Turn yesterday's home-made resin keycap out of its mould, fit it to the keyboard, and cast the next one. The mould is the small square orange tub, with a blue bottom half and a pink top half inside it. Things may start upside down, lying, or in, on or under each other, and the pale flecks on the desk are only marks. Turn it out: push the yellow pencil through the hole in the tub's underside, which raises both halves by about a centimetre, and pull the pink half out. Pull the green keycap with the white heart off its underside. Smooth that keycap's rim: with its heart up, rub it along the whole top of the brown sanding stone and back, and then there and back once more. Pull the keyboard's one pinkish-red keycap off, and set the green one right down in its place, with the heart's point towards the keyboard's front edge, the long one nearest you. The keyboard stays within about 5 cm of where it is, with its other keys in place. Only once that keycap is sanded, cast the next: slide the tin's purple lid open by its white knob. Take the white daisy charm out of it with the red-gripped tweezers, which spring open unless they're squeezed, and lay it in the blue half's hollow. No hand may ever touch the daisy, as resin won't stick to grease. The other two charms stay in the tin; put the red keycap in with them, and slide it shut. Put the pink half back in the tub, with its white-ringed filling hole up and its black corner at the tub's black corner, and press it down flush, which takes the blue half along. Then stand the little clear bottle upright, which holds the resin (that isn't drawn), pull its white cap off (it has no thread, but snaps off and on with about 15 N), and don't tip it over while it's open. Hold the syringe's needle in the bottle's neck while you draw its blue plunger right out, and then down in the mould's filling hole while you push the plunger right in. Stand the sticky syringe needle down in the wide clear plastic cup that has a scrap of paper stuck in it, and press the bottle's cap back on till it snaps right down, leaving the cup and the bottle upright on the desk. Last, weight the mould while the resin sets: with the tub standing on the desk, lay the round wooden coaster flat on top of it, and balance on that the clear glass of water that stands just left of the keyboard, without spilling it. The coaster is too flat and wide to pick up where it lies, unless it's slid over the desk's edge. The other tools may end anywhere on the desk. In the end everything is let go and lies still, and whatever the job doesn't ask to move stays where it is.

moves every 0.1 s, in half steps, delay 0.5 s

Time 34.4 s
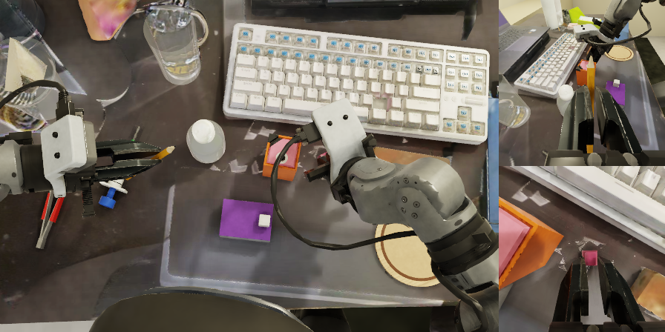C576 R526678296481589542592501539013e560630245 L475643289594531517518501402007e415606244

R501504496
R501504496
R501502496500500498540
R501504496500500498540
R500502498500500500539
R498498502500498500520
R498496502500498502507
R498496502
R501496504
R503496504
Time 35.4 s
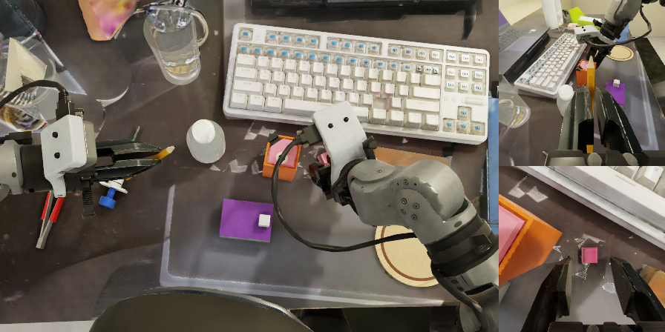C576 R526679296482589541592501538047e560630245 L475643289594531517518501402007e415606244

R503496504
R503496504
R503496504
R501462504504496501500
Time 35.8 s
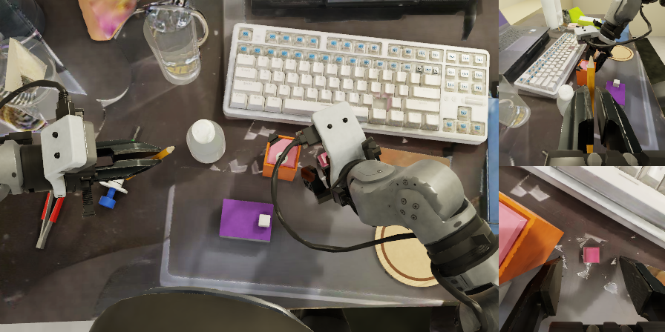C576 R526679295481589541592501539060e560630245 L475643289594531517518501402007e415606244

R498428502509490505500
R492430501514478514500
R482454503519470521500
R486478504522466523500
R486486502524466523500
R486486500523464521500
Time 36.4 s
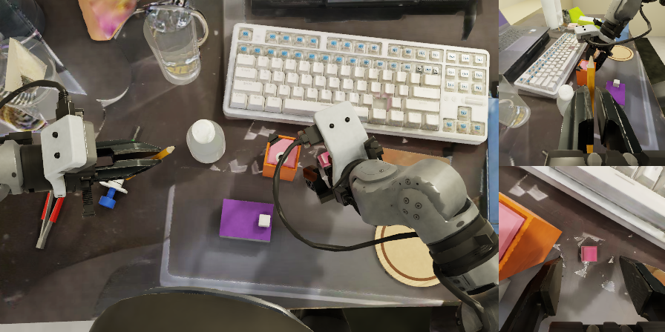C576 R527677295481589541592501540060e561629244 L475643289594531517518501402007e415606244

R484484502526464522500
R484484502524464523500
R490488503523466521500
R496490503521468519500
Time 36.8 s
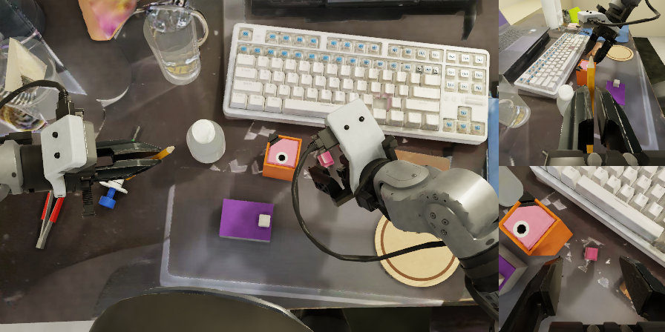C576 R526670295465583544584507553060e566625241 L475643289594531517518501402007e415606244

R498492500521468519500
R498492500521468521500
R498492498521468521500
R498492498521468521500
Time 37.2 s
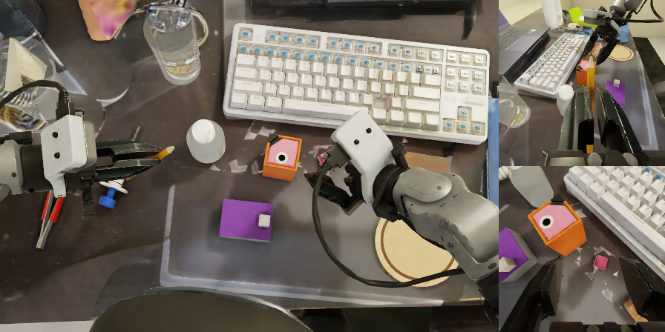C576 R523669294444570544570511570060e570623236 L475643289594531517518501402007e415606244

R499494496521468521500
R502494498521470519500
R500492500521468519500
R502490502521470519500
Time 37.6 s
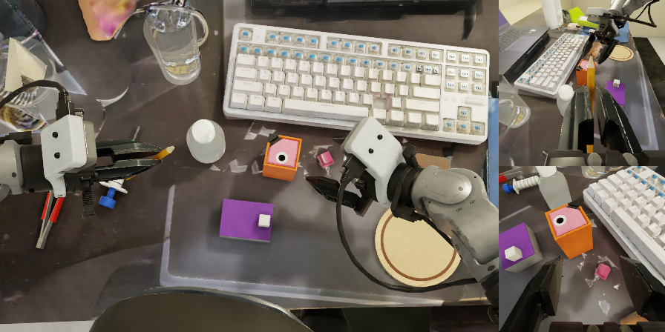C576 R522668294428557539554511583060e569625235 L475643289594531517518501402007e415606244

R506492501521470519500
R510496500514482512500
R510498502507494505500
R510496502
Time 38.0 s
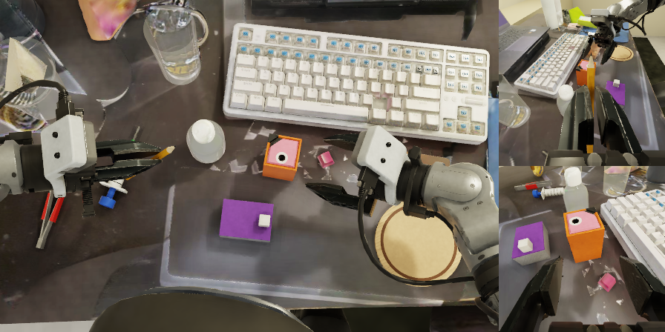C576 R521668292414542529535507593060e565629237 L475643289594531517518501402007e415606244

R503492504
R503492506
R503492506
R503492506
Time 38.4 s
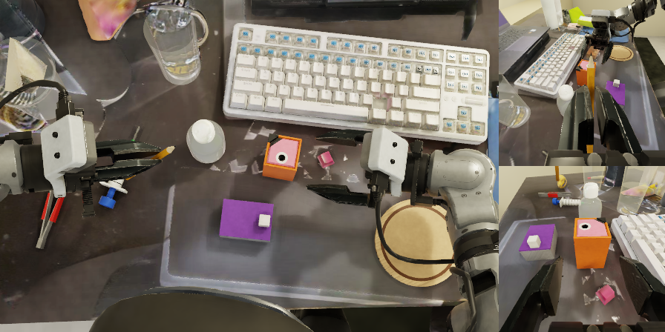C576 R520668292407531518519501598060e558632243 L475643289594531517518501402007e415606244

R503492506
R503492506
R503492506
R503492506
R503492506
R503492506
R503494504
R501494504
R501494504
R503494504
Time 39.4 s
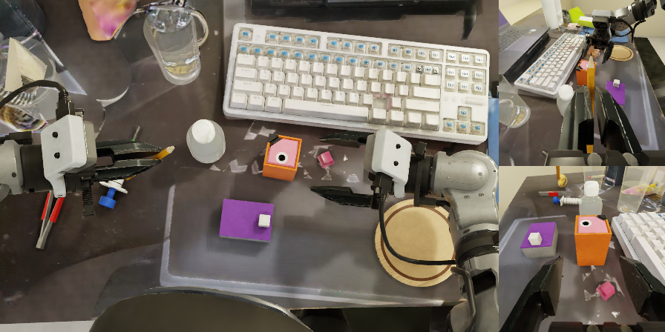C576 R521668292407531518519501598060e558632243 L475643289594531517518501402007e415606244

R503494504
R503494504
R503494504
R501494504
R501494504
R501496504
R500496502
R501496504
R501496504
R500496502
R498496502
R500496502
R479504507
R463512510
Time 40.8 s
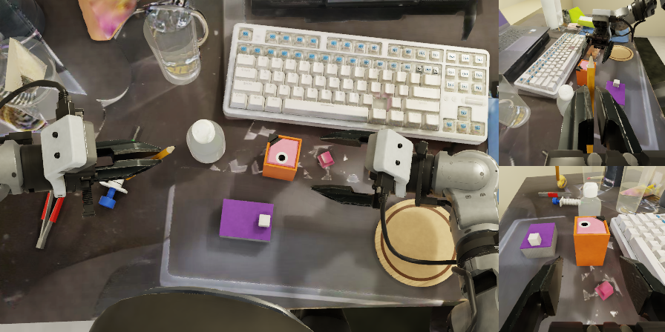C576 R521667292407531519520500598060e558632243 L475643289594531517518501402007e415606244

R463514510
R468518505
R473514506
R473512506
R481510505
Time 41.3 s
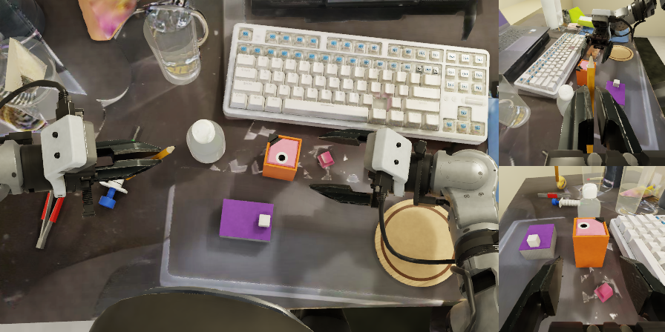C576 R520667292407530519520500598060e558632244 L475643289594531517518501402007e415606244

R484510502
R484508502
R482508503
R480506503
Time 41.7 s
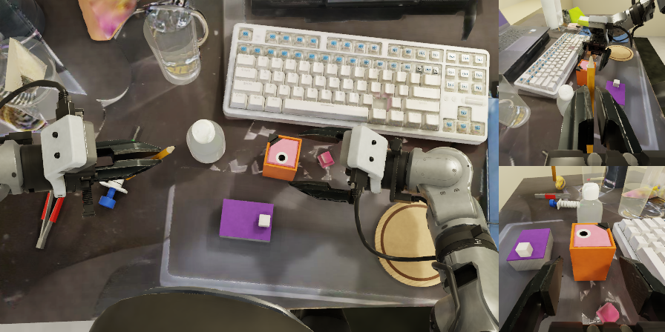C576 R514669294406530519520500598060e555634245 L475643289594531517518501402007e415606244

R482506503
R488504502
R492502501
R496502499
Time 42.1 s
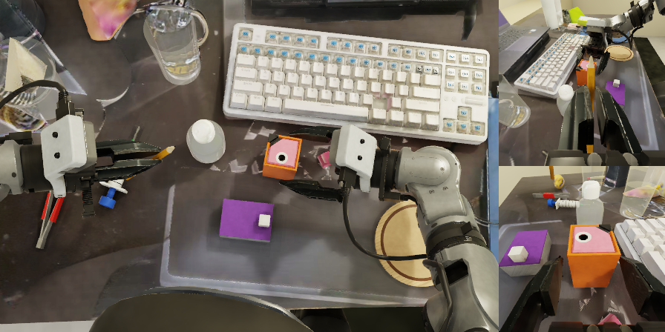C576 R511671295407530519520500598060e553634246 L475643289594531517518501402007e415606244

R496502499
R496500499
R496500499
R496500499
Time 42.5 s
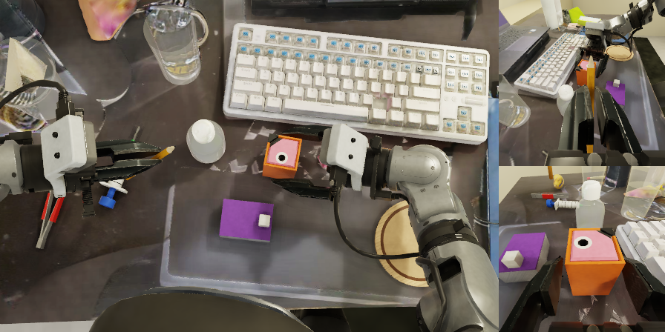C576 R509671295407530519520500598060e552634247 L475643289594531517518501402007e415606244

R496500499
R496500499
R496500499
R496500499
R496500499
R496500499
R496500499
R496500499
R496500499
R496500499
R496500499
R496500499
R496500499
R496500499
R496500499
R496500499
R496500499
R496500499
R496500499500496500460
R496500499502496500460
R496500499502498500460
R496500501500500500460
R496500499500498500460
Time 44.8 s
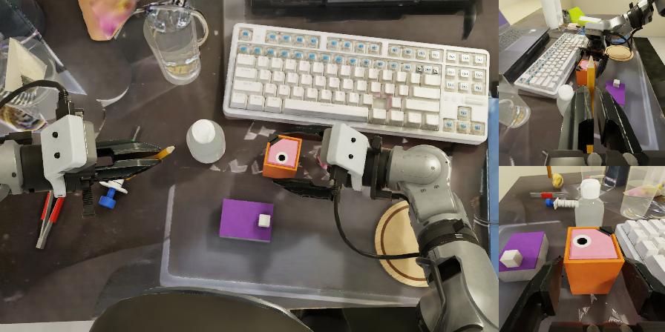C576 R509671295407530519520500598060e552634247 L475643289594531517518501402007e415606244

R496502499500498500460
hold
hold
hold
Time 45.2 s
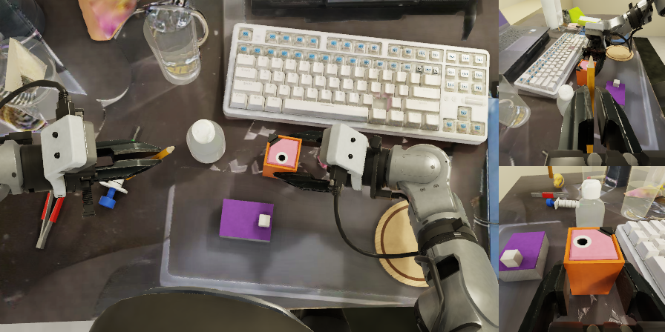C576 R509671295407530519520500598042e551634247 L475643289594531517518501402007e415606244

hold
R498470498498500502490
R499440496
R495414495501500506490
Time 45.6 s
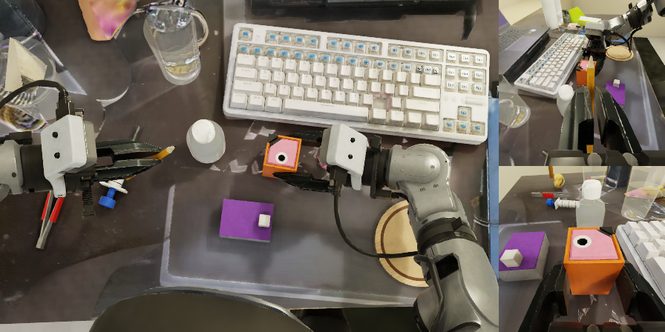C576 R509671295406530518519499598042e551634247 L475643289594531517518501402007e415606244

R477430495503498510490
R481430493505504517490 L496508476509504491494
R493422491506514525490 L494516450516506483494
R499420492506514525490 L494516448518506483494
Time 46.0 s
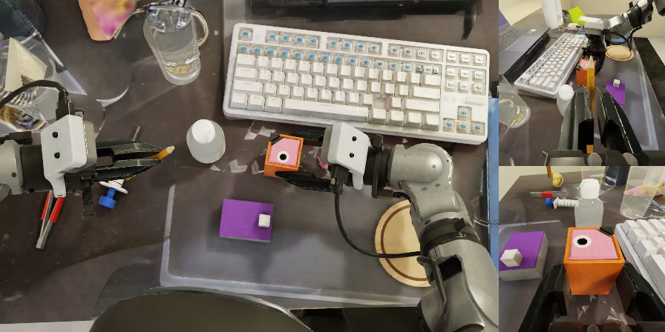C576 R509671295407531519520500598042e552634247 L475643289594531517518501402007e415606244

R493416495508514527490 L527508478520506485494
R495418495508516527490 L558508507518506485494
R499424494508516527490 L567514512513506490494
R497420494510514527490e507506465 L563522517508504497494
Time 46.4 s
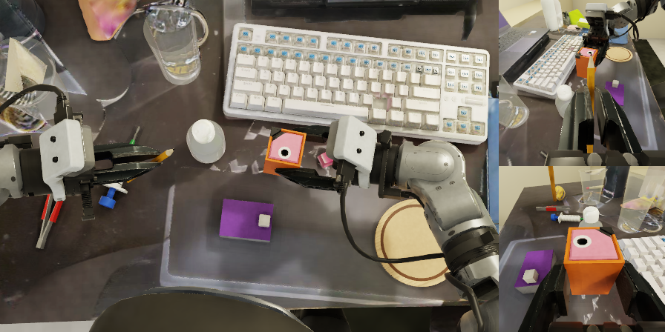C576 R509660294406528521523502597042e561631241 L475644287595527518518502402007e415607243

R499422494510514527490e503506465 L564520521506504497494
R501424492510514525490 L566516524503504495494
R499440494509510519490 L543516514
R501450496506508515490 L536514511500502500494
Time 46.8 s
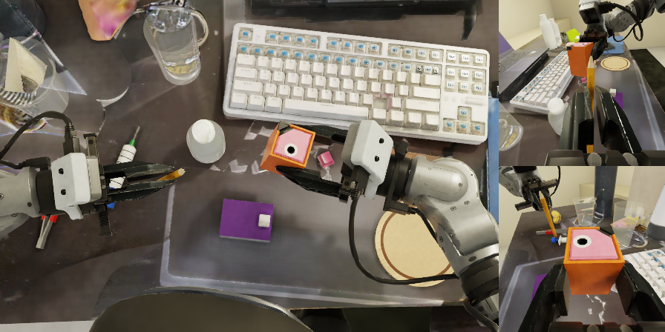C576 R509651292406516530531504595042e565630235 L479645284597515517516512402007e416614241

R501456496506508513490 L532510511502502500494
R501458494506508513490 L536506513
R501462494506506511490 L530506510502502500494
R501464494505504509490 L525506504e519522505
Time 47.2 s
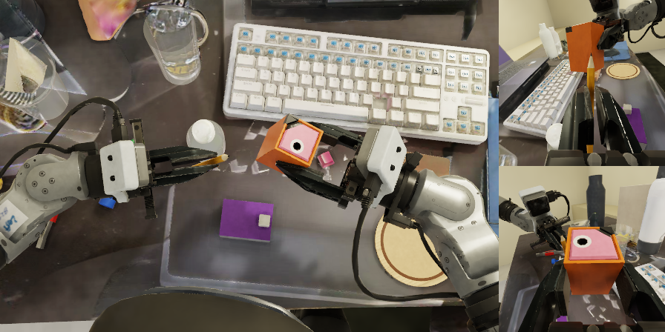C576 R509640291408501540540508591042e566631229 L491646289598509516514516402007e422625246

R501468494505504509490 L521504505502502498494e517520504
R499472494505504507490 L519502505
R497470494507502509490 L519502503
R499470494507502509490 L521500503504502499494
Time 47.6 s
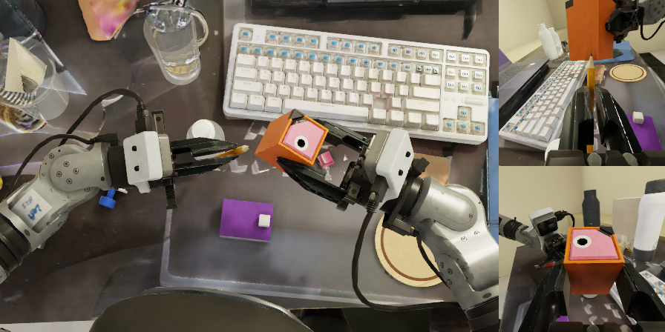C576 R510635291410495544544509589042e566630227 L496647291598508516514517403007e425629249

R501472496505502507490 L520500501
R499476496505502505490 L514500500
R499480496505500503490 L510500497
R499486496 L507500495
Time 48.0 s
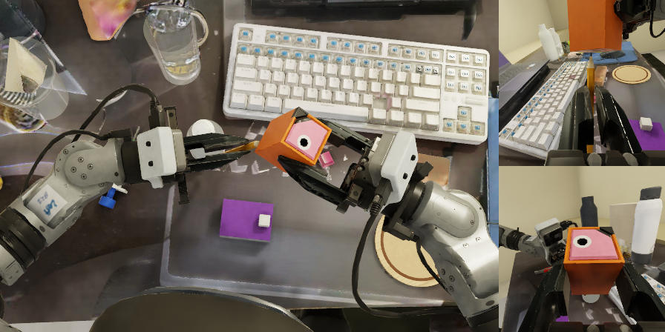C576 R510632290412492547546511588042e567630225 L500648293598507516514518403007e428632250

R499488496 L507498495
R499486496 L507496495
R499486496 L507496495
R499488496 L507498495
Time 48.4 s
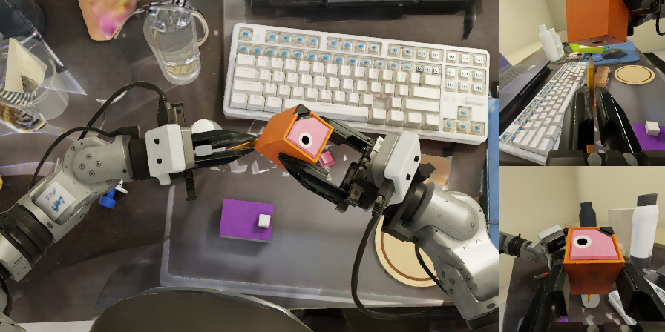C576 R510630290413489548547511587042e567630224 L501649294598507516515519403007e429633251

R499486496 L507498495
R499486496 L507498495
R499486496 L507496495
R499486494 L509496495
R499486494 L507496495
R499490496 L507496495
R502492498 L505496495
R502492498 L506496497
R502492498 L506496497
R502492498 L505496495
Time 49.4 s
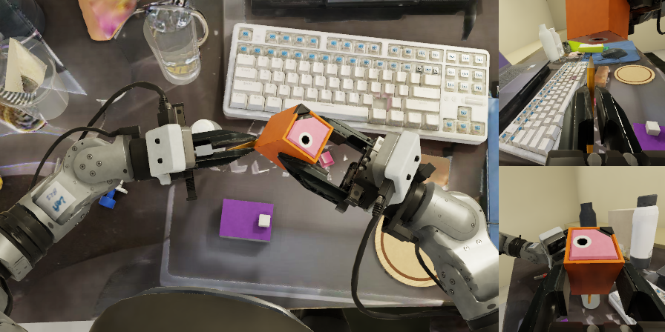C576 R510629290413489548547511587042e567630224 L502649294598507516515519403007e429633251

R502492498 L505498495
R502492498 L505498495
R500494498 L505498495
R500494498 L505498495
L505498495
L505498495
L505498495
L505498495
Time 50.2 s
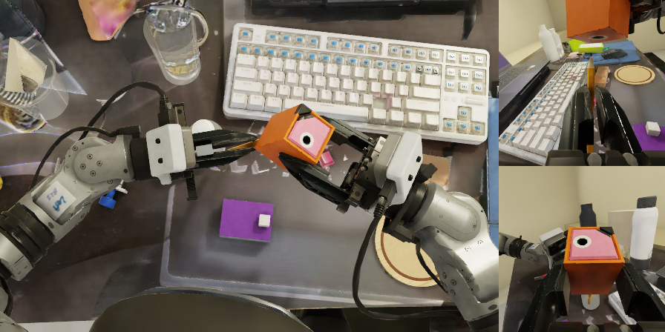C576 R510629290413488548547511587042e567630224 L502649294598507516515519403007e429633251

L504496497
L504496497
L502498500
hold
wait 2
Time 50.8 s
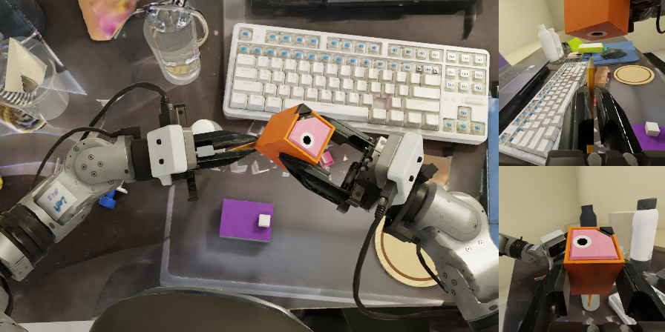C576 R510628290413487548547510588042e567630224 L502649294598507516514519403007e429633251

hold
L505496495
L509494493
L513486492
L509484495
R498508498498500498490 L509478495
R498514498 L512474496501502496494
R497518496495500497490 L512468496503502493494
R495522497493500495490 L512466500502502490494
